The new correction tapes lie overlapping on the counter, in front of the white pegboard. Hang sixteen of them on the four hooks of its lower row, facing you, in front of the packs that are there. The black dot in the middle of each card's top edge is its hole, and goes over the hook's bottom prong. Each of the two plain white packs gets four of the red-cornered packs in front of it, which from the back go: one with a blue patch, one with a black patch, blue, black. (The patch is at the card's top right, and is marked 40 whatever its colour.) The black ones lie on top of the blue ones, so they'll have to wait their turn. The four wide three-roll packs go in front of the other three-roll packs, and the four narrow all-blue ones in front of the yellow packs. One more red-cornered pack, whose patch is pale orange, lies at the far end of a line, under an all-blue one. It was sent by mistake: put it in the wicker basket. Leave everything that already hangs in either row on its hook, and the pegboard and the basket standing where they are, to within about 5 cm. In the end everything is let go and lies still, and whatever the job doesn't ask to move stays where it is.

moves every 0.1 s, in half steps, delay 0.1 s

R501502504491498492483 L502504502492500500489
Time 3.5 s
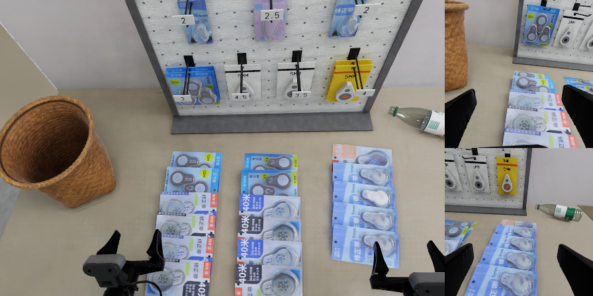C561 R573687296502525597600499498100 L429688306508524597598482497100

R501502506483496484483 L501506504484500501489
R502504509477492473492 L503514507469502502494
R502506511475488462500 L507516508461504500500
R502514509475484454500 L508526510451506502500
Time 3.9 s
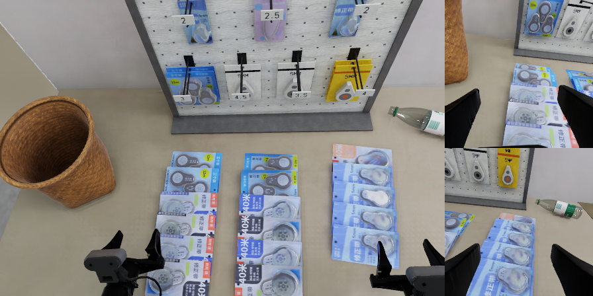C561 R573688296502533594600492501084 L429690306507535593598483499090

R502518509476480452500 L508534510446506503500
R502522509476478448500 L513542507438510503500
R502522509478476448500 L516548503434512502500
R504524509479474446500 L526556493430526510500
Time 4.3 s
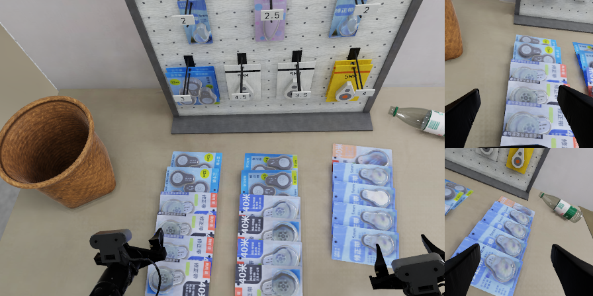C561 R573692297503546589594469513084 L430697307509563577599484501090

R504522509481472447500 L538562484431538516500
R502520509480468449500 L548562465435558527500
R502518511482466449500 L551558452439572536500
R502518511482464451500 L544544438454586543500
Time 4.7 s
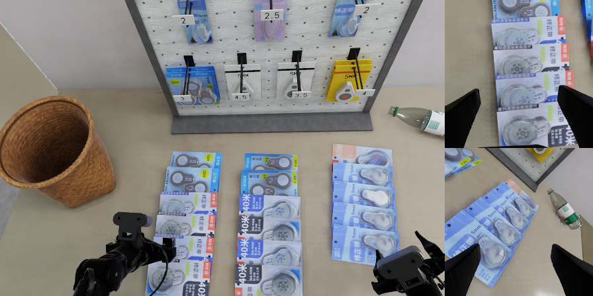C561 R574697298504556583579447532084 L436706304515588544598492483090

R501518513482464451500 L535532430467594548500
R501516515483464455500 L521516431484600548500
R501516515485464458500 L510506435496602548500
R503516515486464460500 L502496451507600544500
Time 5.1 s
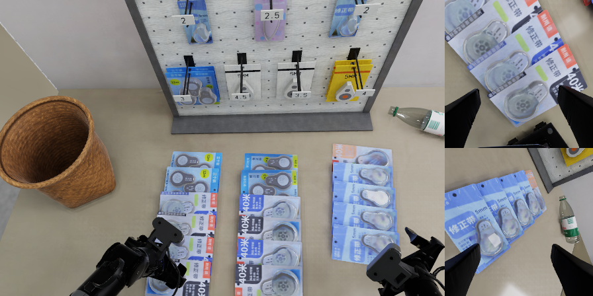C561 R574701299505565576553434553084 L441712293508597521576508435090

R503514515488464463500 L498492463512596541500
R503512515489466467500 L496488479517586534500
R503512515488468469500 L497490485518578530500
R503510513491474474500 L500492492517562524500
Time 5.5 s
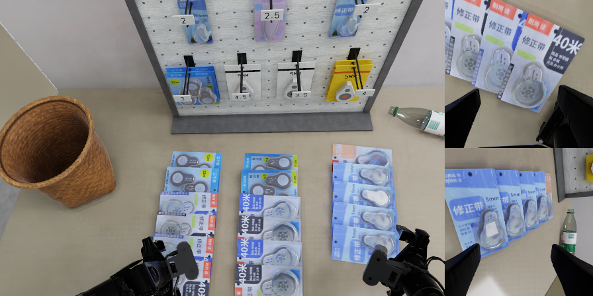C561 R574705299504571570527431568084 L442710287499596526528526407090

R503508513492478478500 L503492497514548519500
R502502511497488487500 L500496500508528512500
R502496511499494494500 L496500499505514507500
R502494509 L494502499501506504500
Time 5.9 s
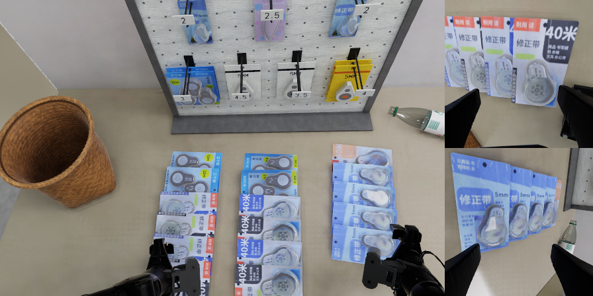C561 R574707300504574567511433573084 L444709287499594534502534406090

R502494509 L495502497
R503496507 L493502496
R503496507 L493502496
R501496506 L494502499
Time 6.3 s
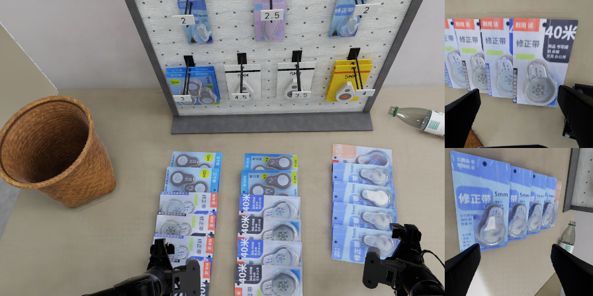C561 R574707300504574567510433574084 L444709287499594534500534406090

R501498504 L496502499
hold
hold
hold
